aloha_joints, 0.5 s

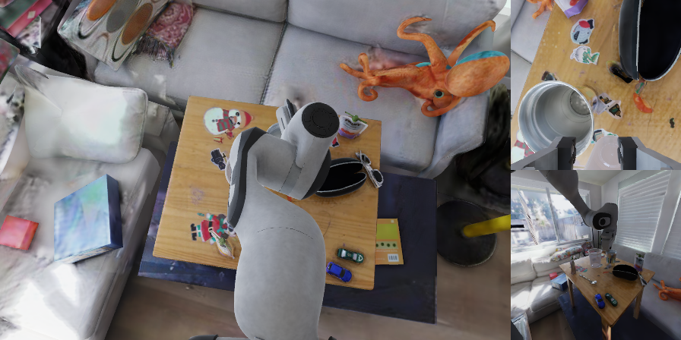R joints 3 30 -9 -105 17 141 97, 671 -42 165, 14 11 -98, -92 -35 -17, 32. Camera 341 21 1028, 30 2 -95, 8 -100 0
[0.060, 0.523, -0.151, -1.833, 0.304, 2.466, 1.701, 0.41]

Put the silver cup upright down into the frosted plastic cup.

[0.081, 0.533, -0.164, -1.823, 0.252, 2.492, 1.750, 0.40]
